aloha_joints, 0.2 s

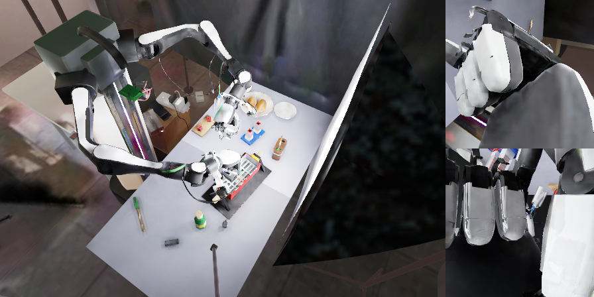R joints -8 -83 101 -113 54 12, 529 -61 138, -22 6 -97, -19 -98 -1, 17, tips 34 91 71, 35 47 75, 22 74 4, 40 70 -7, 51 71 -24. L joints 13 -59 82 104 -67 17, 457 125 152, -6 2 -100, -20 -98 0, 27, tips 35 -95 82, 36 -41 84, 20 -70 21, 33 -71 6, 48 -69 -7. Camera 799 -554 1161, -28 49 -83, 87 50 0
[0.228, -1.033, 1.436, 1.823, -1.171, 0.292, 0.27, 0.035, -0.095, 0.082, 0.036, -0.041, 0.084, 0.020, -0.070, 0.021, 0.033, -0.071, 0.006, 0.048, -0.069, -0.007, -0.139, -1.455, 1.762, -1.968, 0.941, 0.213, 0.17, 0.034, 0.091, 0.071, 0.035, 0.047, 0.075, 0.022, 0.074, 0.004, 0.040, 0.070, -0.007, 0.051, 0.071, -0.024]

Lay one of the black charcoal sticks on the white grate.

[0.235, -1.030, 1.423, 1.813, -1.158, 0.300, 0.33, 0.035, -0.095, 0.082, 0.036, -0.042, 0.083, 0.020, -0.070, 0.021, 0.033, -0.071, 0.006, 0.048, -0.069, -0.007, -0.133, -1.525, 1.851, -1.989, 0.959, 0.235, 0.00, 0.033, 0.091, 0.071, 0.035, 0.047, 0.075, 0.022, 0.074, 0.004, 0.040, 0.070, -0.007, 0.051, 0.071, -0.024]
